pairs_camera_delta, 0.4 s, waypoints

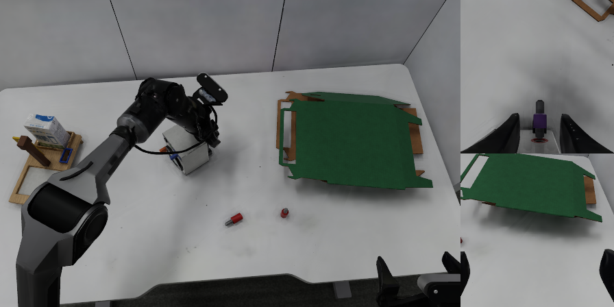R 302 180 594, 0 -55 83, 100 -8 -5, 100. L -48 -57 845, 34 21 92, 59 72 -38, 29. Camera 845, 0 -45 -89

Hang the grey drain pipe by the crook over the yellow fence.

R: position x=+0 y=+0 z=+0 | L: position x=+4 y=+0 z=+13 rotation rx=+0.7 ry=+0.1 rz=-0.4 grip=-2
